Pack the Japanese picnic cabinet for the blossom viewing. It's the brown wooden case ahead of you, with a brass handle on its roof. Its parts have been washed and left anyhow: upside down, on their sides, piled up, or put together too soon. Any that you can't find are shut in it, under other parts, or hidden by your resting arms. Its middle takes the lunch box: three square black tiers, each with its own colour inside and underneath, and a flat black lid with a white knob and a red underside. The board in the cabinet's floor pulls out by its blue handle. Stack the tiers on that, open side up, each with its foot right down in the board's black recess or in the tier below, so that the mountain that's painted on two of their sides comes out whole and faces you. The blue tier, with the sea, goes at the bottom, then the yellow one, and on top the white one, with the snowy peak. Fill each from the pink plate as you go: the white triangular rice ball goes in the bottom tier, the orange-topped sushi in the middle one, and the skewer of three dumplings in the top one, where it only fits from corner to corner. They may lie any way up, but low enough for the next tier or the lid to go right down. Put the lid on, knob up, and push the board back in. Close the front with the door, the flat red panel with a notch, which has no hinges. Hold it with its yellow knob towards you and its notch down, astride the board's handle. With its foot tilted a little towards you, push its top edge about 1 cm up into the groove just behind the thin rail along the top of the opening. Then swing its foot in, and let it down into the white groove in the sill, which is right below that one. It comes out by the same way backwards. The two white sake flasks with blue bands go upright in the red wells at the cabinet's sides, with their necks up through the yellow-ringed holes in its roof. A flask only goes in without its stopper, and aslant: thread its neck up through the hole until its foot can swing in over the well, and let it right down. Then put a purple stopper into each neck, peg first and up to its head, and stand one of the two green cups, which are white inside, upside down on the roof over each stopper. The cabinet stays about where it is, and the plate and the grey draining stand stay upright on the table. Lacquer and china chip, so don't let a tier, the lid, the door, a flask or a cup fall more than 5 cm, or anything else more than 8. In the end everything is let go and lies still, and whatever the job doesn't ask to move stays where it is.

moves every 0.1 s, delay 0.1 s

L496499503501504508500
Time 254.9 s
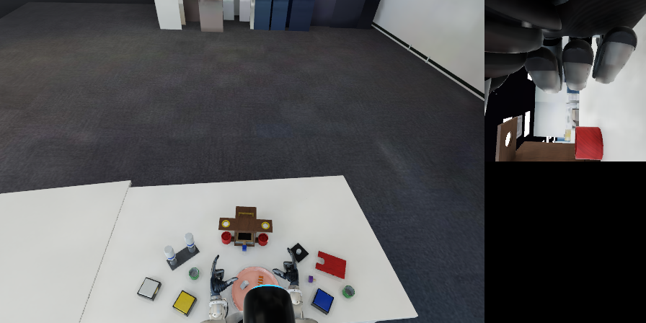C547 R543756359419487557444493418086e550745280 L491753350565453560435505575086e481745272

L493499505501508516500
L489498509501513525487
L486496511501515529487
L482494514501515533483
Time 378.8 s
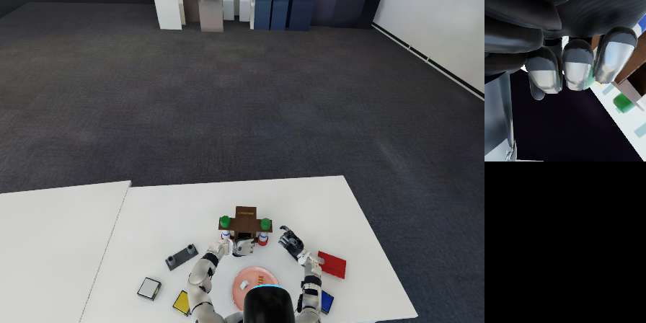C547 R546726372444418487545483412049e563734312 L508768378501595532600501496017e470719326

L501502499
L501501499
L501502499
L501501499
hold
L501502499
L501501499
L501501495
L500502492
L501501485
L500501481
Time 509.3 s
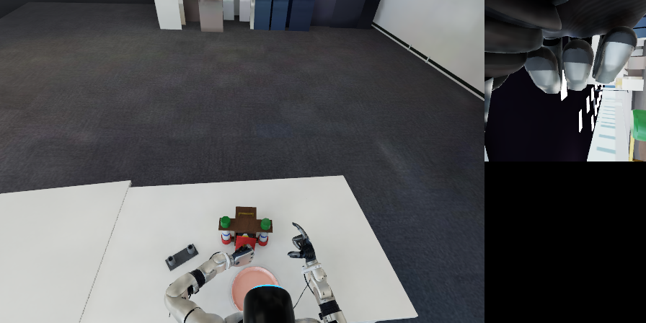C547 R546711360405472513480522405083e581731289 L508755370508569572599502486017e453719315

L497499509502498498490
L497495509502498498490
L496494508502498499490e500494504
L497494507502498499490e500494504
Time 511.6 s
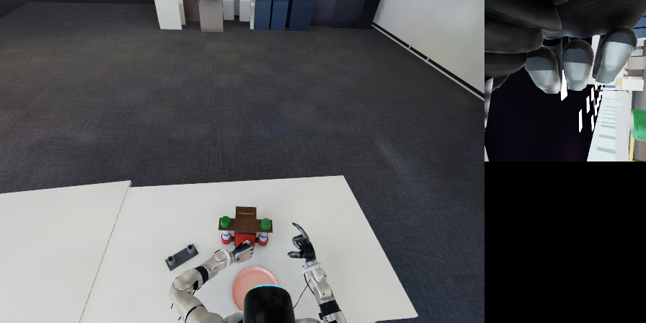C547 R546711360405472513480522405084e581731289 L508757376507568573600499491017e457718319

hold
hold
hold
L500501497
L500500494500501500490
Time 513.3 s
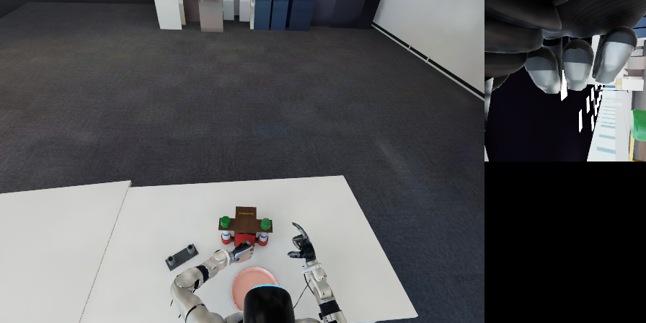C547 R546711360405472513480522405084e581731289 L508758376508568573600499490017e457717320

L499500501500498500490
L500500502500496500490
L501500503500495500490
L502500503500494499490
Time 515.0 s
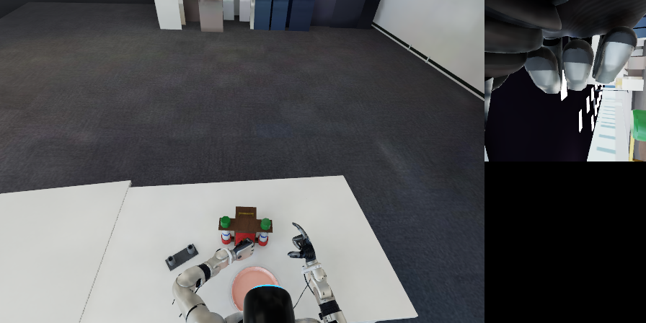C547 R546711360405472513480522405084e581731289 L509757378503568573600499497017e459717321

L500493500
L499493500
L500493500
L500495500
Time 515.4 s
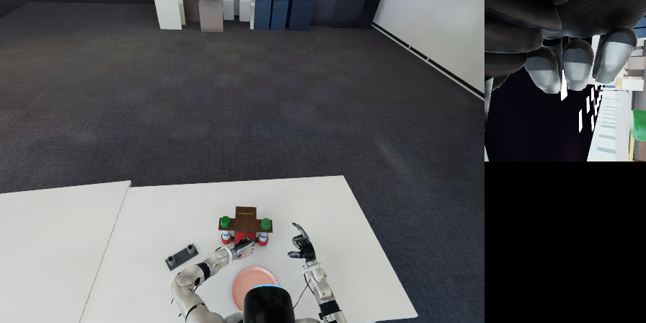C547 R546711360405472513480522405084e581731289 L508754379503568573600499497017e458715322

L500498500
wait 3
L500499502503500500490
L500499502506500500490
L500500503508500499490
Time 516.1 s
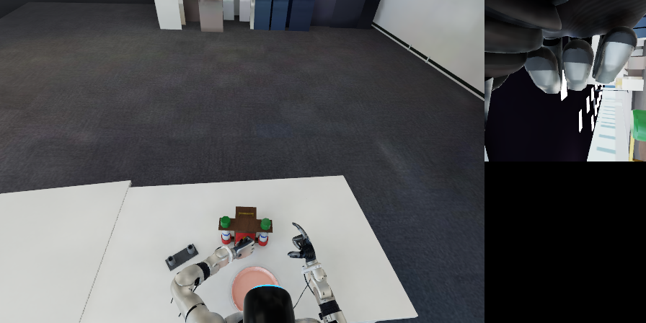C547 R546711360405472513480522405084e581731289 L509754379503567574600499497017e458715322

L501500504509500499490
L500500504507500500490
L500500503506500500490
L500499501504500500490
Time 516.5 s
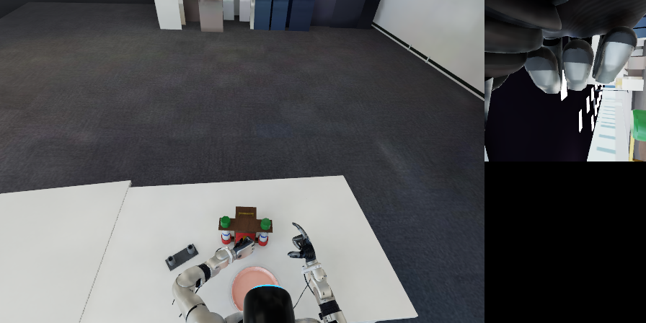C547 R546711360405472513480522405084e581731289 L509754380503561579600499497017e459717321

hold
L500501500
L500502500
L500502500e503496504
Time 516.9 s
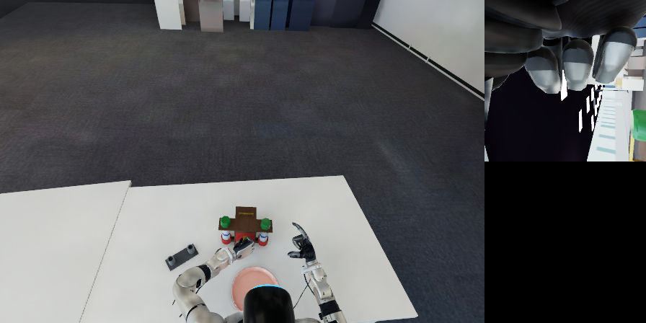C547 R546711360405472513480522405084e581731289 L509754380503560580600499497017e459717321

L500502499e502494504
L500503498499500500490
L500503498
L500503498
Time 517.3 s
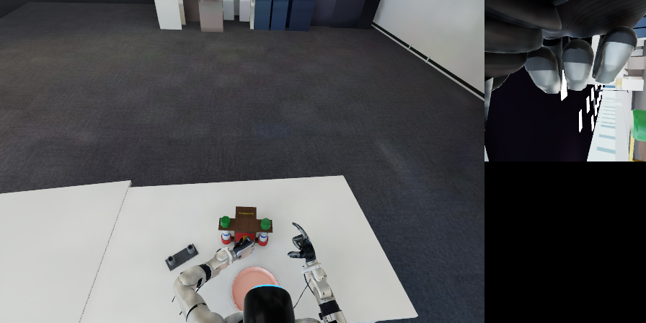C547 R546711360405472513480522405084e581731289 L509754380503559581600499497017e460716322

L500503499
L501504499
L500505500
L500505499
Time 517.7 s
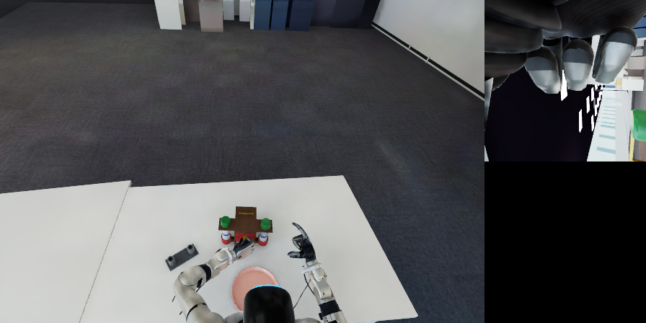C547 R546711360405472513480522405084e581731289 L509755380503559581600499497017e460716322

L500504498
L500504498
L500504498
L500504498
L500503498
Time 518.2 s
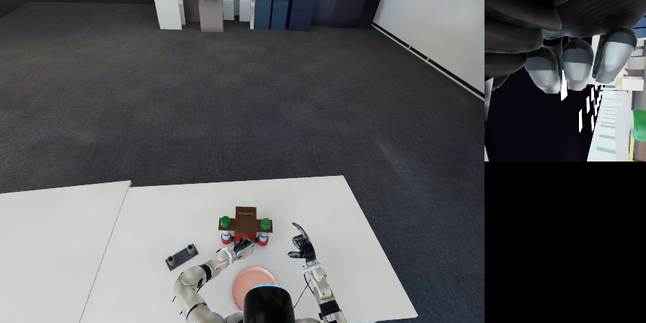C547 R546711360405472513480522405084e581731289 L509755380503559581600499497017e460717322

L500502499
hold
hold
L500500500500500500518
L500500500500500500518
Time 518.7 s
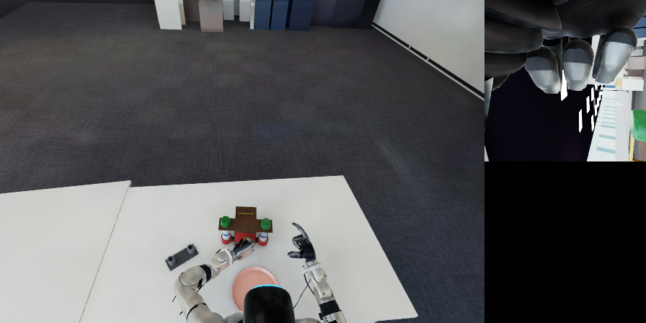C547 R546711360405472513480522405084e581731289 L509756380503559581600499497017e460717322

L500500494500500500510
L499500489
L499500480
L499500475
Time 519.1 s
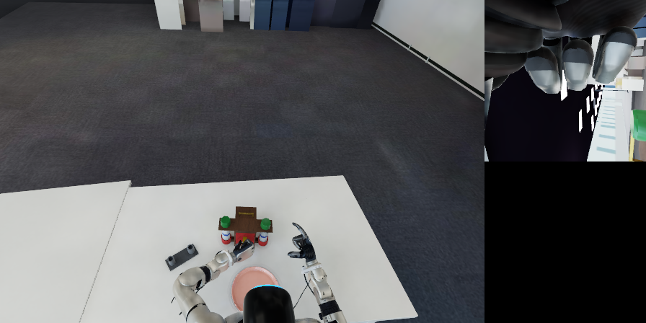C547 R546711360405472513480522405084e581731289 L508756377502560580600499498026e459717321

L496500476
L495499479500502500500e490491496
L483497490e488487496
L474496498498502500500
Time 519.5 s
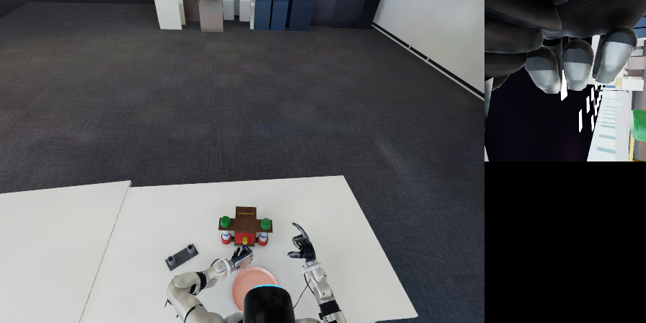C547 R546711360405472513480522405084e581731289 L506756370503560580600500497026e454715318

L459491506496501498500
L452486509496501496500
L449487505498499497500
L452489499
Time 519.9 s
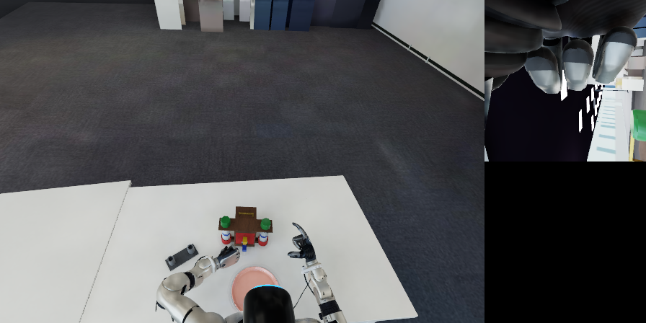C547 R546711360405472513480522405084e581731289 L492753371505563578600498495026e448709315

L462493497503499501500
L471494499505499502500
L484496501505499502500
L491497502503499502500
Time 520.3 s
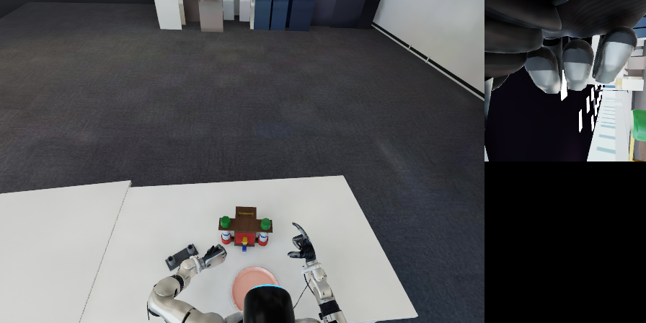C547 R546711360405472513480522405084e581731289 L479751370505561579600498496026e444707310

L496498501
L496499501
L496499501
L496499501
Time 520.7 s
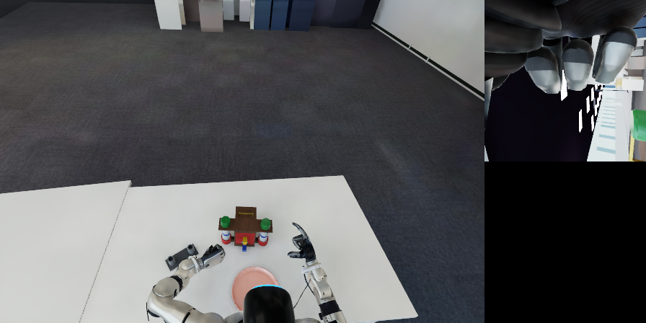C547 R546711360405472513480522405084e581731289 L478751370504560580600498496026e444707310

L498499501
hold
hold
hold
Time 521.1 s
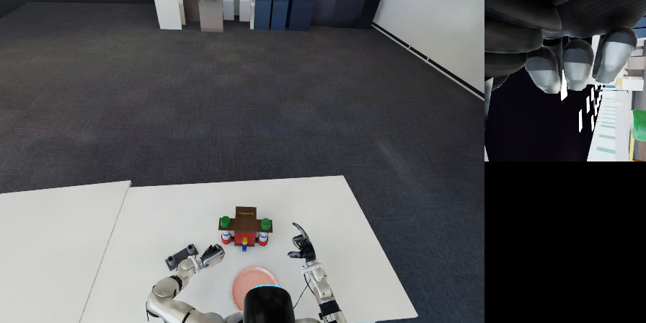C547 R546711360405472513480522405084e581731289 L478751370503559580600499497026e444707309

hold
hold
hold
hold
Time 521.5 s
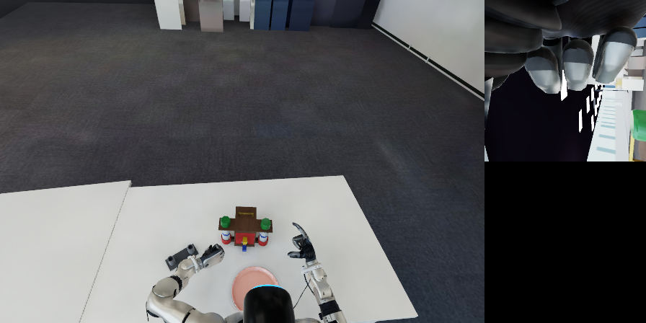C547 R546711360405472513480522405084e581731289 L478751370503559580600499497026e444707309

hold
hold
hold
hold
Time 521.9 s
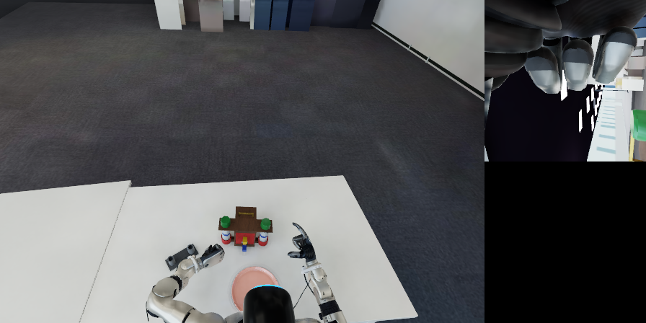C547 R546711360405472513480522405084e581731289 L478751370503559580600499497026e444707309

hold
hold
hold
